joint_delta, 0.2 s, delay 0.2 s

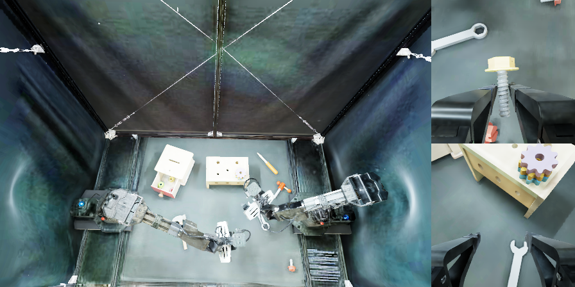R joints 12 -16 48 -45 46 92, 42 -158 126, 44 41 -80, 65 -76 -3, 64. L joints -19 26 -4 31 35 -45, -135 -100 122, 8 -63 -77, -99 -10 -2, 10. Camera -218 13 1242, 44 -1 -90, 2 -100 2

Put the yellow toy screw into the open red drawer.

L525419583442536594490
